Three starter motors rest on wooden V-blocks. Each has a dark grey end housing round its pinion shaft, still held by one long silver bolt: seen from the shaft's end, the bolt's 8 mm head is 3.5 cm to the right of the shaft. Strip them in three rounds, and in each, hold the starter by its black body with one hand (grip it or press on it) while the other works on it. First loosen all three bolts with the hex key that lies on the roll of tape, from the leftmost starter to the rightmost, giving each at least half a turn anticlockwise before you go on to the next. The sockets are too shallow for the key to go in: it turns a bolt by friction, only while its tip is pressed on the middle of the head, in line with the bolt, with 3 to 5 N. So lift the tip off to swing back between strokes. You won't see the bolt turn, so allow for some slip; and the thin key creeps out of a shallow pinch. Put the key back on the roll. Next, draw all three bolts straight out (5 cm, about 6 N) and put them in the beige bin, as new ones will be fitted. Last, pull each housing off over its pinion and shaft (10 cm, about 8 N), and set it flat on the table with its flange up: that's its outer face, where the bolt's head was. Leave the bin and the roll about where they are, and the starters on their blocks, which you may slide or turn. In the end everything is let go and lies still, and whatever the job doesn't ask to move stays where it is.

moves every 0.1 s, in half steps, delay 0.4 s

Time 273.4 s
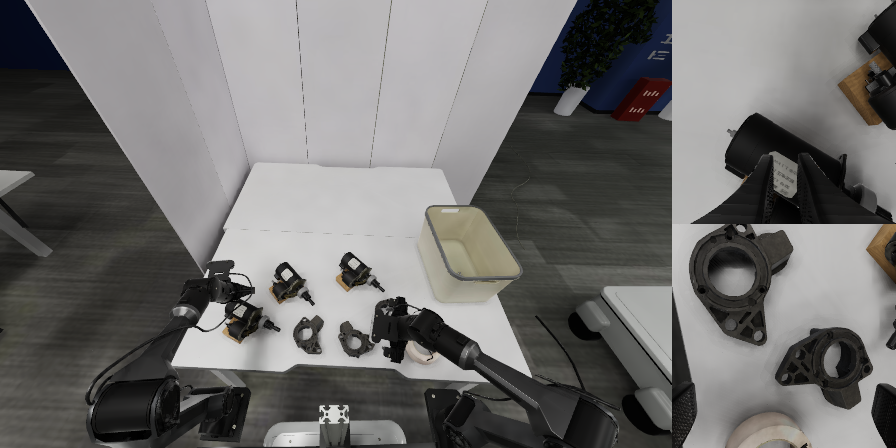C546 R543688323482591537534471590099 L419689352496589545600500509013

R575482484506580542500
R571482484509574539500
R565484484511570537500
R555486485513560531500
R545488488512552527500
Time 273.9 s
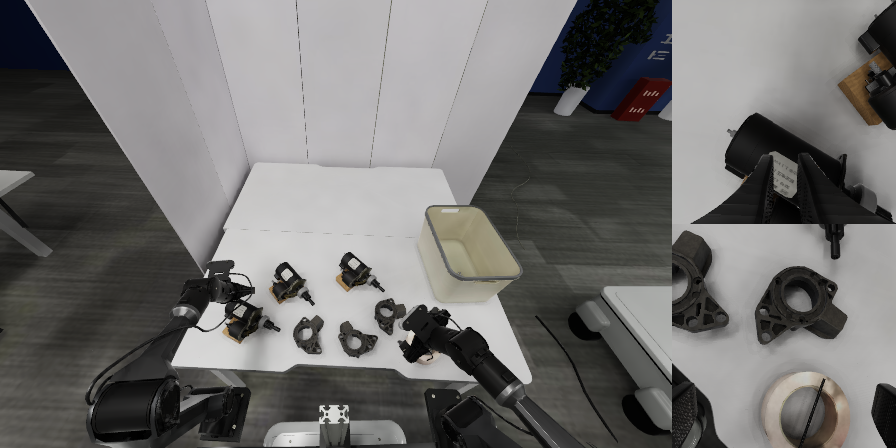C546 R560682321482584552583484554099 L419689352496589545600500509013

R527492492507532517500
R514498497503516508500
hold
hold
hold
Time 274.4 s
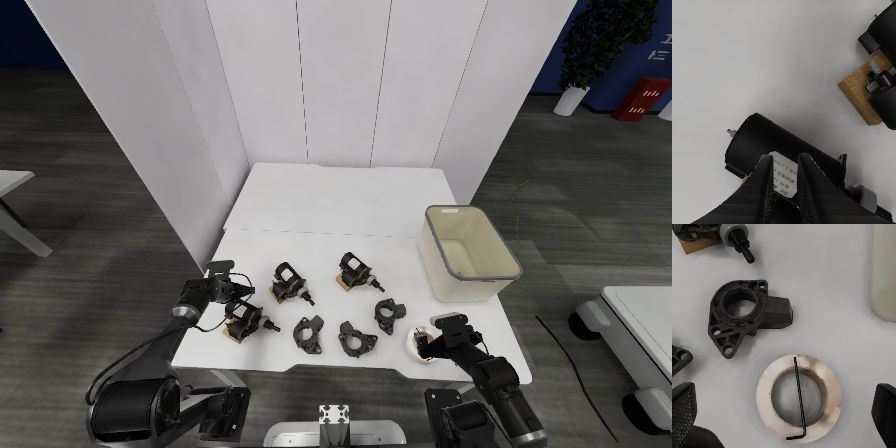C546 R571679318490574566599500514099 L419689352496589545600500509013

hold
L500500500500500500540
L500500500500500500540
L500500500500500500540
L500500500500500500540
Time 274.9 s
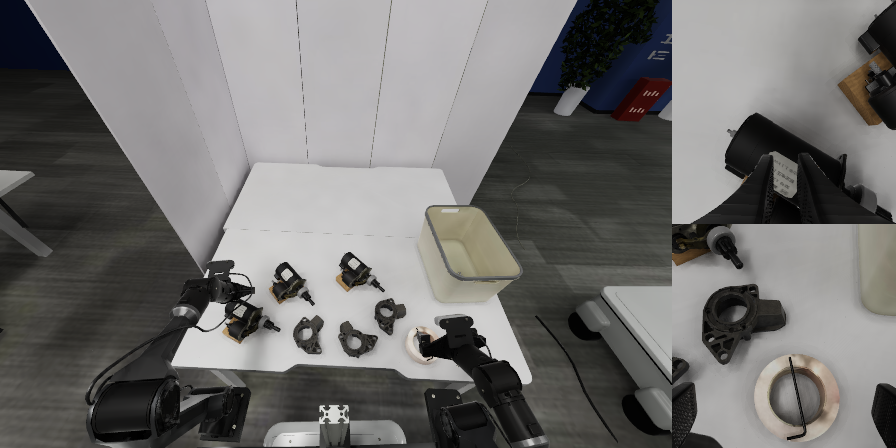C546 R571678318491574567599501512099 L419689352496589545600500509013

L500500500500500500540
L500500500500500500524
L500500500500500500508
hold
hold
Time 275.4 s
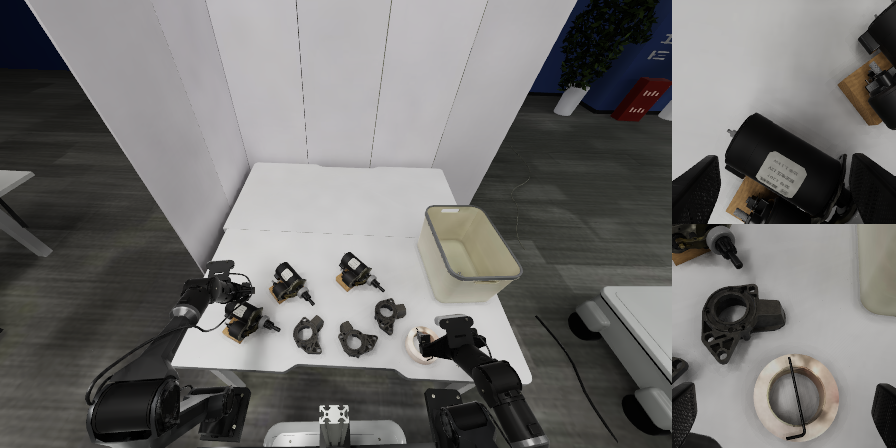C546 R572678318491574567599501512099 L419689352496589545600500509092

hold
hold
hold
hold
hold
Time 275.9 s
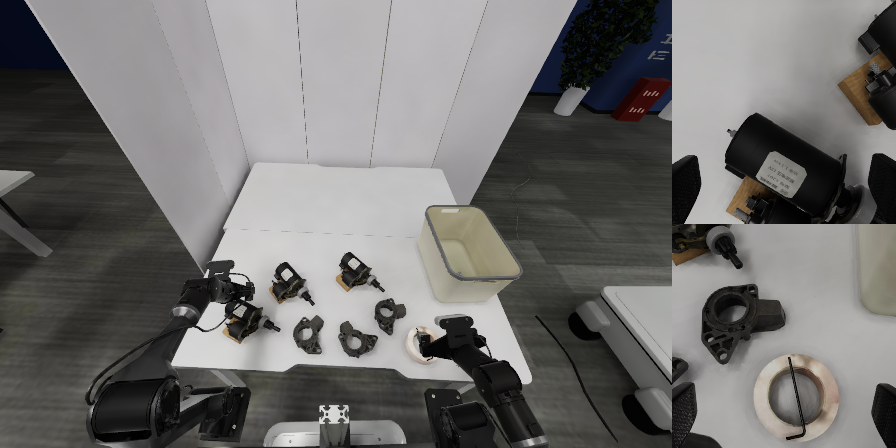C546 R572678318491574567599501512099 L419689352496589545600500509099

hold
hold
hold
hold
hold
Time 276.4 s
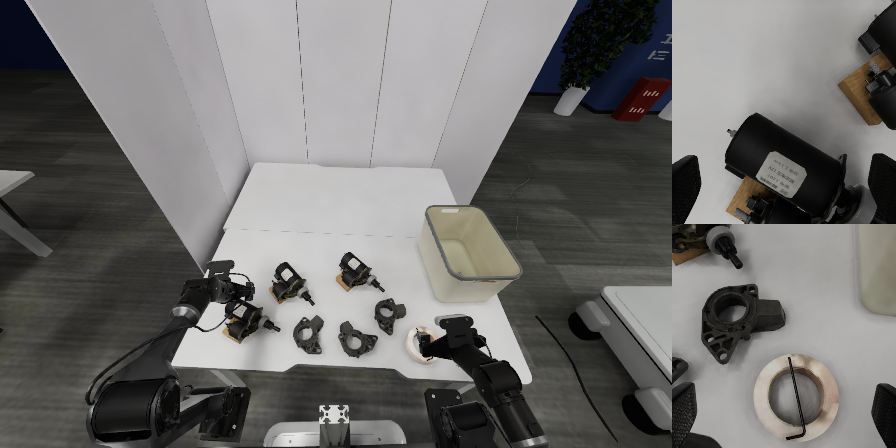C546 R572678318491574567599501512099 L419689352496589545600500509099

hold
hold
hold
hold
hold
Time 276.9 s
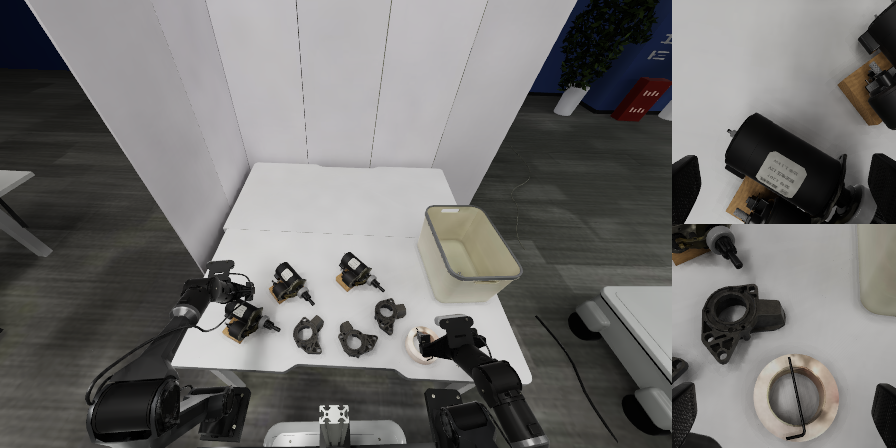C546 R572678318491574567599501512099 L419689352496589545600500509099

done
